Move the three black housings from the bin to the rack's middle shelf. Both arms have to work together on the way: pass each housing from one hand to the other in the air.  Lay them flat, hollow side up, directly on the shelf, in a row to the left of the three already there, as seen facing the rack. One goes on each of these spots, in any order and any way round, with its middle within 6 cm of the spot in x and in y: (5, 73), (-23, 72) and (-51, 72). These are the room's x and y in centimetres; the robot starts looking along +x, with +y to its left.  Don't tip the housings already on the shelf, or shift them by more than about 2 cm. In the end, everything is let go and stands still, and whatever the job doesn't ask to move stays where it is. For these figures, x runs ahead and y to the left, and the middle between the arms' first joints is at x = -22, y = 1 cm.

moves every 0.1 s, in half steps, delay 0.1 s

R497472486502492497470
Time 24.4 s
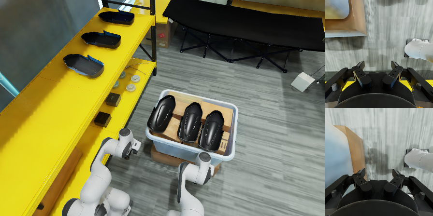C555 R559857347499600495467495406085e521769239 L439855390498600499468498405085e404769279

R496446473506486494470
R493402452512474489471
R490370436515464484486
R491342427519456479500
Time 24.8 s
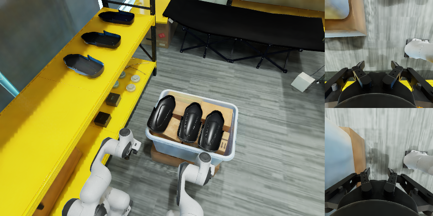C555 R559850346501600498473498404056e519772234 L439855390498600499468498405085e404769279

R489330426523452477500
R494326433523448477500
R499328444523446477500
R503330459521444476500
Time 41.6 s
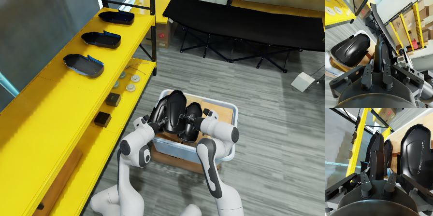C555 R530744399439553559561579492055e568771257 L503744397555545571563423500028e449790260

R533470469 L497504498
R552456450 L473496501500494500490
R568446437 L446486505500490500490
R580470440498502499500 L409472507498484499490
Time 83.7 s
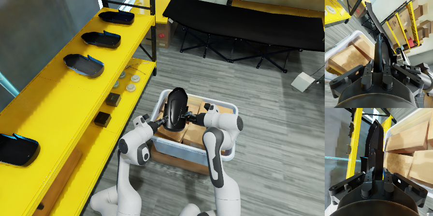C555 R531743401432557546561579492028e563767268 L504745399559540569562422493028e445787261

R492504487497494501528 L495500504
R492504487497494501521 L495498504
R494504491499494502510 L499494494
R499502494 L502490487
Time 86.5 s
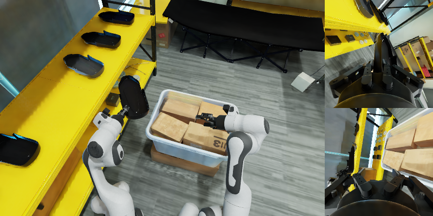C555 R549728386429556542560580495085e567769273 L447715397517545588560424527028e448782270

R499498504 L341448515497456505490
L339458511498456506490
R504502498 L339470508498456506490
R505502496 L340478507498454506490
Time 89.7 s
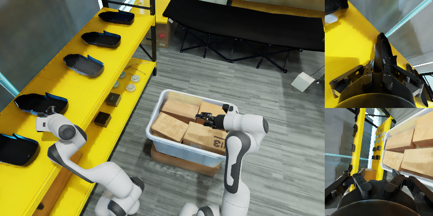C555 R549728387430557543561579493085e566768273 L341726397434547558514432571028e452772299

hold
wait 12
L497498501500502500520
L497498501500502500520
L497498501500502500520
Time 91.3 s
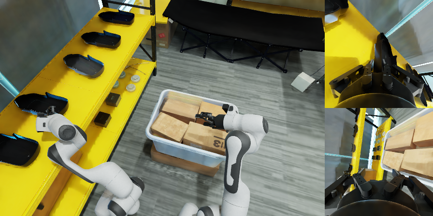C555 R549728387430557543561579493085e566768273 L341726396434547559514431571031e453772299

L499500502498502499513
L499504504
L501504506
L502502504
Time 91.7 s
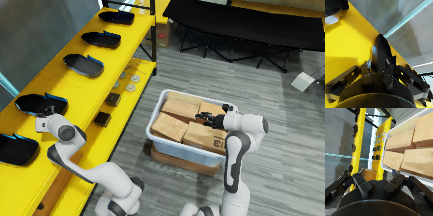C555 R549728387430557543561579493085e566768273 L341726396434546559514430570048e452772299

L502502504
hold
hold
hold
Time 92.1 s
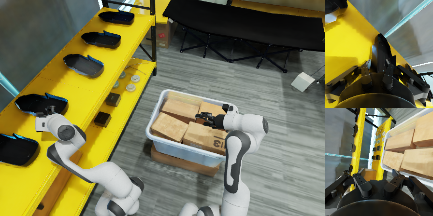C555 R549728387430557543561579493085e566768273 L341726397434547559514430570048e452772299

hold
hold
hold
L508494491
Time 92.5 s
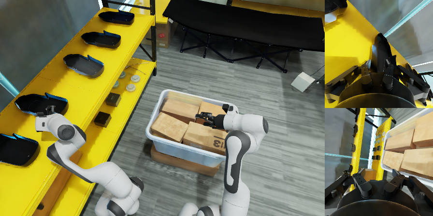C555 R549728387430557543561579493085e566768273 L341726397435547559515431571048e452772299

L515488484
L529476474
L539466466
L553452460
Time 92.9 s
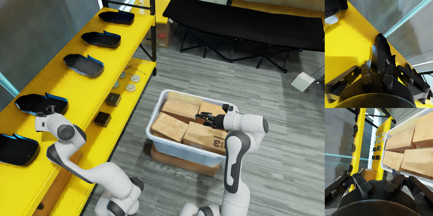C555 R549728387430557543561579493085e566768273 L342724396435548559514431571048e452772298

L563440455
L569426457501498503537
L571416461502496501537
L562416471502496501536
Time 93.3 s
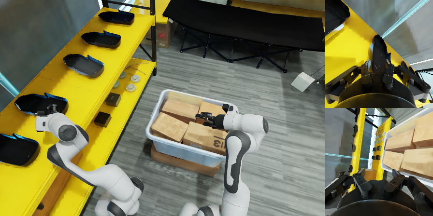C555 R549728387430557543561579493085e566768273 L351714391436548560516431571056e452772298

L551420481503494499524
L525444490501492498513
L503468499501490498500
L488486504501490498500
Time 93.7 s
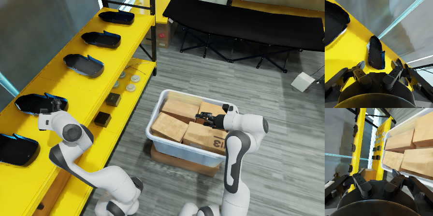C555 R549728387430557543561579493085e566768273 L360703387437547562518432571085e451771298

L485498505501490498500
L489500502501490498500
L496498499501490498500
L500496500503490499500
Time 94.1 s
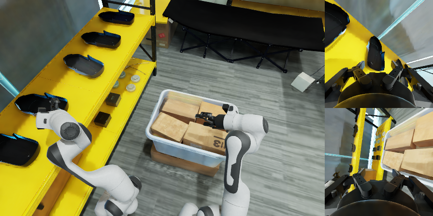C555 R549728387430557543561579493085e566768273 L359703388437547561517432571085e449770299

L501498498500492500500
hold
L497500498
L497502498
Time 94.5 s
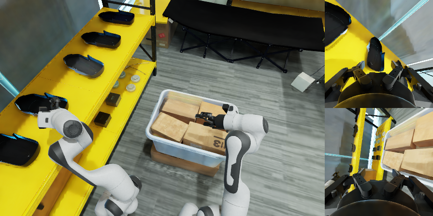C555 R549728387430557543561579493085e566768273 L359702388435547559515431571085e449770300

hold
hold
hold
hold
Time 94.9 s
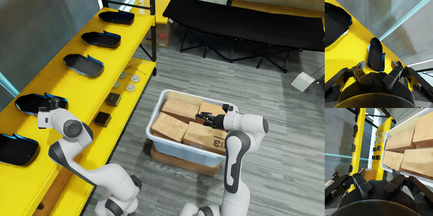C555 R549728387430557543561579493085e566768273 L358702388434547558514431571085e449770300

hold
hold
hold
hold
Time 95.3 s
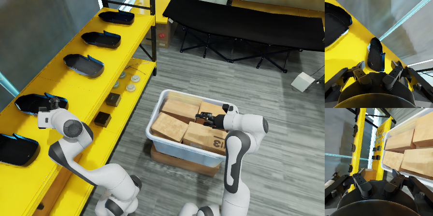C555 R549728387430557543561579493085e566768273 L359702388434547558514431571085e449770300

hold
hold
hold
hold
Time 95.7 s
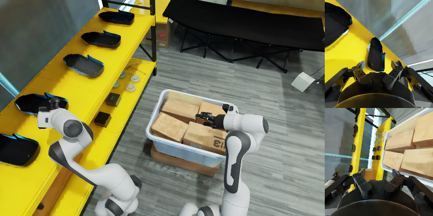C555 R549728387430557543561579493085e566768273 L359702388434547558514431571085e449770300

hold
hold
hold
hold
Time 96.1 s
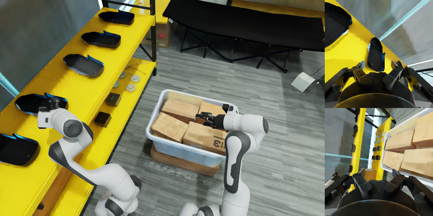C555 R549728387430557543561579493085e566768273 L359702388434547558514431571085e449770300

done
